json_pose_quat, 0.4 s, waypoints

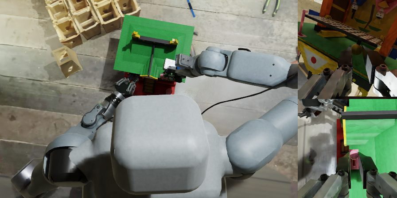R 333 -57 256, 9 50 -86, 99 -17 0, 12. L 361 50 193, 75 -65 -10, 59 73 -35, 16. Camera 13 18 1544, 17 -1 -99, -3 -100 0
{"right": {"position": [0.333, -0.057, 0.256], "rotation": [0.171, -0.739, -0.620, -0.201], "gripper": 0.012}, "left": {"position": [0.361, 0.050, 0.193], "rotation": [0.576, 0.133, 0.731, -0.341], "gripper": 0.016}}

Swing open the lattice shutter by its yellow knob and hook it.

{"right": {"position": [0.336, -0.057, 0.255], "rotation": [0.197, -0.633, -0.729, -0.173], "gripper": 0.005}, "left": {"position": [0.361, 0.051, 0.193], "rotation": [0.575, 0.134, 0.731, -0.341], "gripper": 0.009}}
